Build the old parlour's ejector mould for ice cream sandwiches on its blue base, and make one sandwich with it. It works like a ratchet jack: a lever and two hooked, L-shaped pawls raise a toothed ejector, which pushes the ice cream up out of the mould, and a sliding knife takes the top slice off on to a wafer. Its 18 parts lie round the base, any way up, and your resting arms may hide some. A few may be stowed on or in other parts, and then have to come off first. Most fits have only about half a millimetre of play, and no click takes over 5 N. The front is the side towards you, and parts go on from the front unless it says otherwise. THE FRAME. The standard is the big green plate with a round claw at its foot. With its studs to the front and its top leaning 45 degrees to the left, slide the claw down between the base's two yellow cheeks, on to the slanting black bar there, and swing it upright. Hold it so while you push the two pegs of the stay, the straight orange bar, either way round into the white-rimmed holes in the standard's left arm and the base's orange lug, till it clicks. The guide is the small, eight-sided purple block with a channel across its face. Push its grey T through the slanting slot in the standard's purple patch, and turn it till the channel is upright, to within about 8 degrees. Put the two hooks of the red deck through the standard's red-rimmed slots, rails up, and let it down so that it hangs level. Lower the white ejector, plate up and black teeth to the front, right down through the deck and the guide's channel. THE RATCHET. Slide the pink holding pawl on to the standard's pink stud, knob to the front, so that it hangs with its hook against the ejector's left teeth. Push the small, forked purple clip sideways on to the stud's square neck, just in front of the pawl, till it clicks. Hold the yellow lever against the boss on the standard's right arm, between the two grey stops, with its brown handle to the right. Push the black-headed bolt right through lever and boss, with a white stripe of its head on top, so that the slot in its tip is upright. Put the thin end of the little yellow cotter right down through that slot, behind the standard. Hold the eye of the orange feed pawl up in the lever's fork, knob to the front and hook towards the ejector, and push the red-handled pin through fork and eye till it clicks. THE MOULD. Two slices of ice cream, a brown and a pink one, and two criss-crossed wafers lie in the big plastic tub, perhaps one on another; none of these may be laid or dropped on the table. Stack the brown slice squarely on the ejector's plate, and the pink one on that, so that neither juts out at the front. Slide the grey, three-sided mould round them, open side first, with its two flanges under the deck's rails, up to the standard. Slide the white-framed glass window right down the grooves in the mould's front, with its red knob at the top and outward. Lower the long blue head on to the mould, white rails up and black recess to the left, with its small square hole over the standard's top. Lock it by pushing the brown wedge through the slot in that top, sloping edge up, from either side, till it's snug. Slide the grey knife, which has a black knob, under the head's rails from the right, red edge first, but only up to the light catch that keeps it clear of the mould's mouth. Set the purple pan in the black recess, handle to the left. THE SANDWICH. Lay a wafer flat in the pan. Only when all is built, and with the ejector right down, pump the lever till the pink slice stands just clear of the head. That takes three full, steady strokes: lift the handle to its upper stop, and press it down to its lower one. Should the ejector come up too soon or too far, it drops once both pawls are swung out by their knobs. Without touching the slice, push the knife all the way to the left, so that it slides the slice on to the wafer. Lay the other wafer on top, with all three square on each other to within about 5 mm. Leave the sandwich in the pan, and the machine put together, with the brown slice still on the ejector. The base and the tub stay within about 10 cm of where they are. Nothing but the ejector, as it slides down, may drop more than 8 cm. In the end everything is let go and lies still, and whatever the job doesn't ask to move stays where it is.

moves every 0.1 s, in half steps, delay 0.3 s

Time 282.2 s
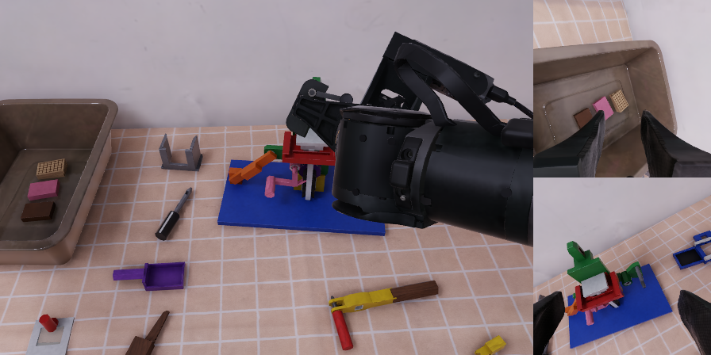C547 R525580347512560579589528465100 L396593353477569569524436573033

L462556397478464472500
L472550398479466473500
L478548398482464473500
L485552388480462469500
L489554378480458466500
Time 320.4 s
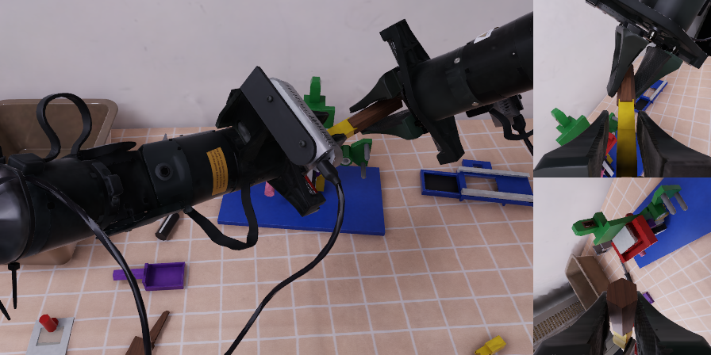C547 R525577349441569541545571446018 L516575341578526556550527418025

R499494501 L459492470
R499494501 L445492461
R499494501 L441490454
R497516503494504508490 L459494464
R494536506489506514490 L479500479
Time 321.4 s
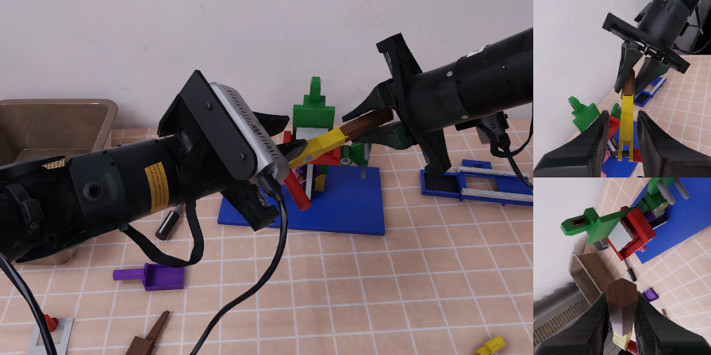C547 R523583349435566539536571439018 L505571335577526558552528419025

R531584512479532518490 L382584594474440517509
R535576510480530514490 L379594574469442517505
R538570507480530511490 L378602559463446517500
R544560507482528510490 L381614533455450517500
R548554506483530508490 L384624516448452515500
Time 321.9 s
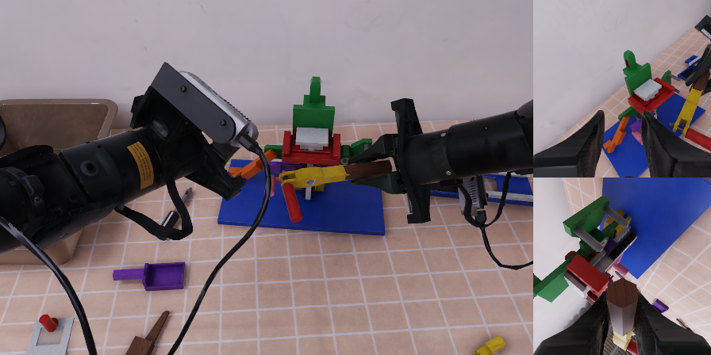C547 R527604352434562541509562422018 L487581351551538577574526438033

R554546509484530507490 L398630491439458510500
R557542509484530507490 L412628474438464505500
R541528504489520506490 L444590474453478501500
R521518499493510504490 L465584462453486493500
R506510494 L476586450448486487500
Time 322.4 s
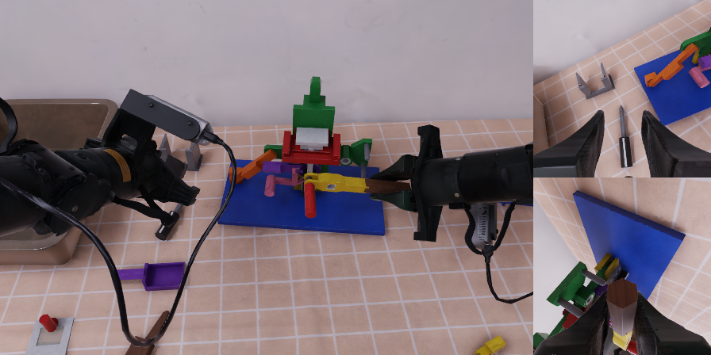C547 R536614355440564549488553416018 L464604356520567571589518459034

R500508492 L483566460459490490500
R500508492 L492540474476494493500
R500508492 L496516490492498497500
R499508493 L496508499
R497504494 L496508499
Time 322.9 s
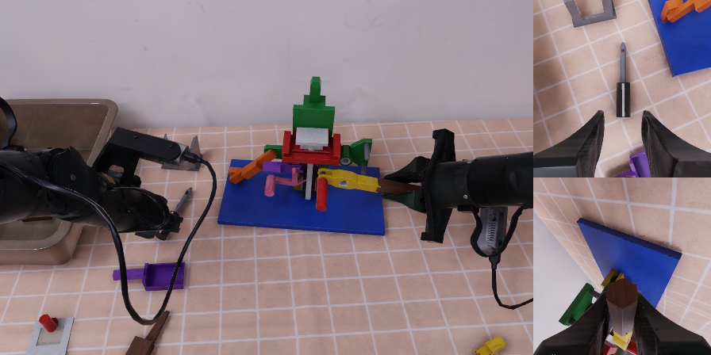C547 R540616356443564551481551416018 L458619348517586548594501465034

R496502496 L496508499
R497498497 L496506499
L496504499
hold
hold
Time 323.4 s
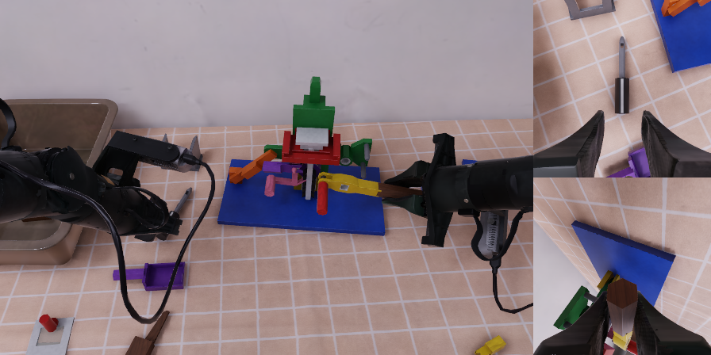C547 R540617355443565550481549415018 L458620347517587547594500466034

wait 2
L504516507
L507528516
L510534521
L508528526
L508520526
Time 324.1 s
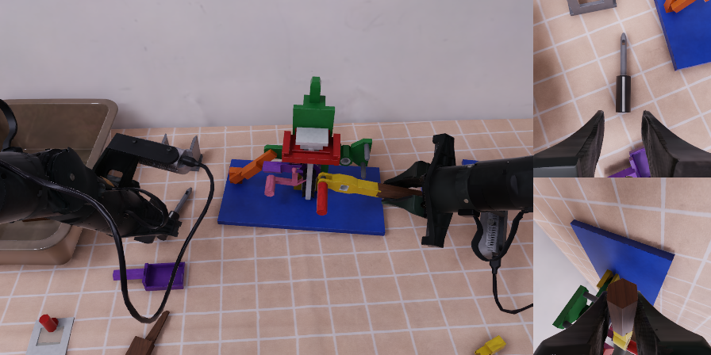C547 R540617355442565550481549415018 L458622347517587546594499466034

L508514523
L507506518
L507504516
L507506516
L508508517504500501500
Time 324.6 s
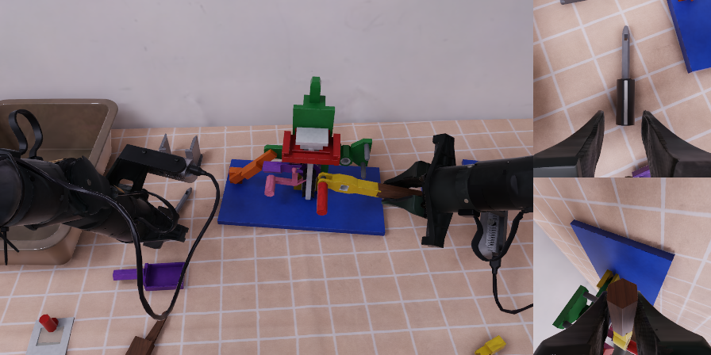C547 R540617355442565550481549415018 L458629350517588545594499467034

L508508517
L508504514
L507500513
L506496509
L506494509
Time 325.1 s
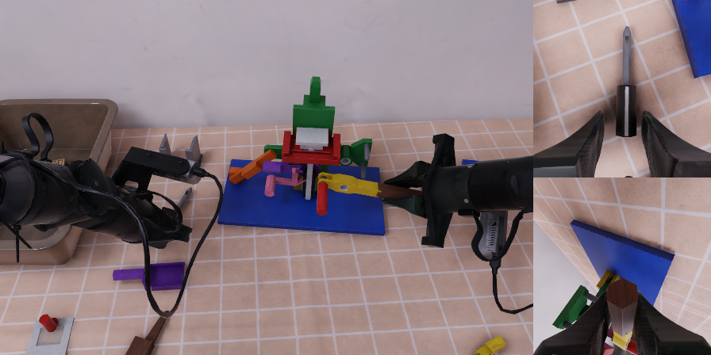C547 R540617355442565550481549415018 L459632352517588545594499467034

L506494509
L506494509504500501475
L504496507504500501475
L503498503503500500488
L501498501501500501493
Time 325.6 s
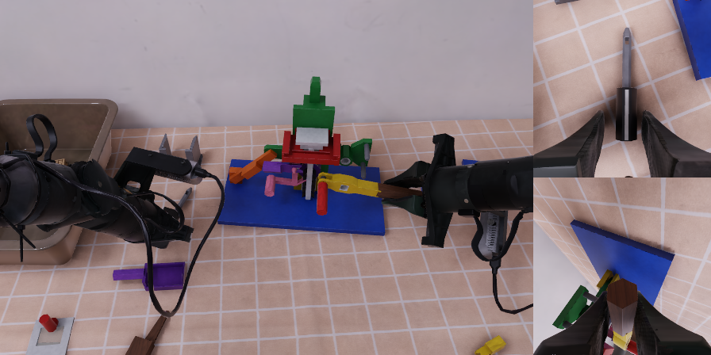C547 R540617355442565550481549415018 L459632352517588545594499467028

L500500500500500500493
L499500499500500500493
hold
hold
hold
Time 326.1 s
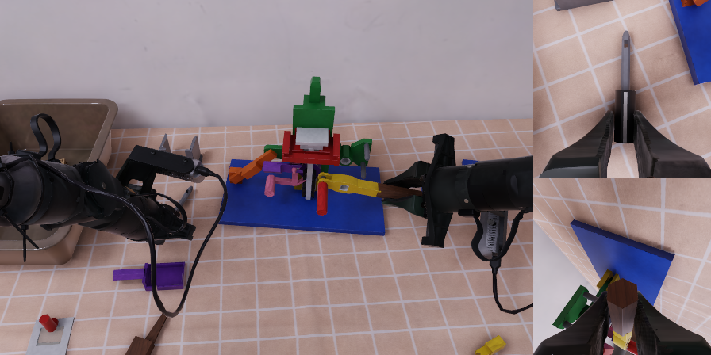C547 R540617355442565550481549415018 L459632353516587546594500467018

hold
hold
hold
R501500504 L501490499
R501500507 L501480499
R503500514501500499490 L510452499500500497490
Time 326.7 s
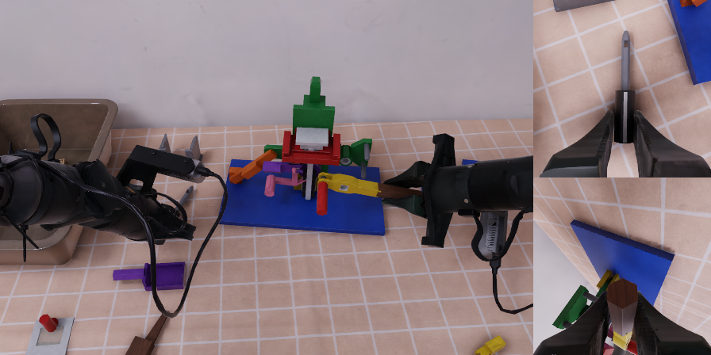C547 R540617355442565550481549415018 L459632353516587546594500466018

R501498521 L520428497
R503498520 L518438499
R504500518501500499490 L533442496500502497490
R504502518503502497490 L548446492501502496490
R501502518 L557444489501502496490
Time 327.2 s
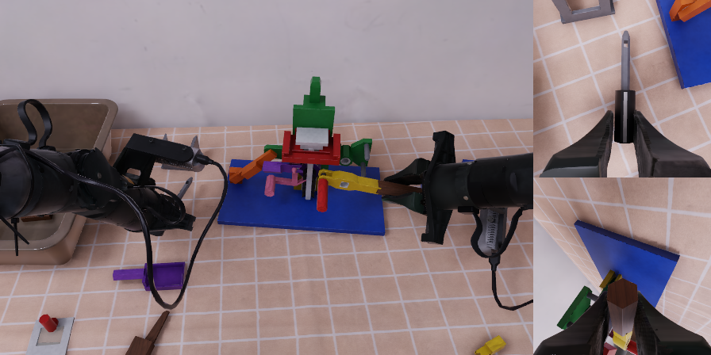C547 R540617356443564551481550415018 L461625353517587547594500467018

R501502516 L564442488503502494490
R501500513 L567444485504502493490
R501502510 L571444483503502492490
R501502510 L552458488503502494490
R501502510 L552456485503502494490
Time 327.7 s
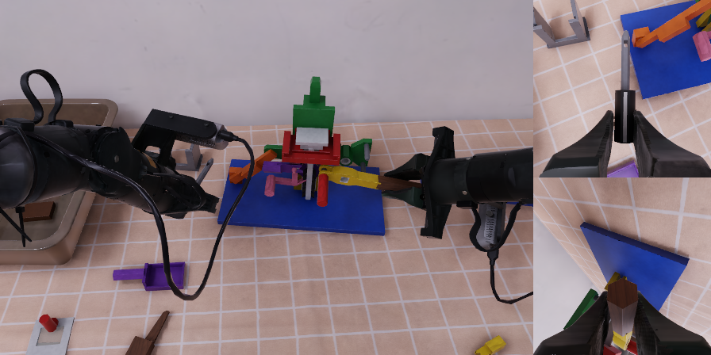C547 R541617358443564551481550416018 L471615352520585548594498465017

R501502510 L554452481503500494490
R501502507 L554450481503500494490
L560446478504500493490
L561446473504500493490
L543460480503498494490
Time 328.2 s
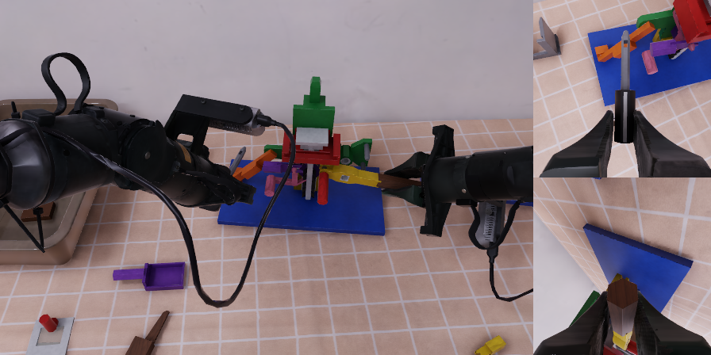C547 R541617359443564552481551416018 L484607348525583550593493464017

L544466473
L551468466500496497490
L560474455499492499490
L565480449499488501490
L544484462500488503490
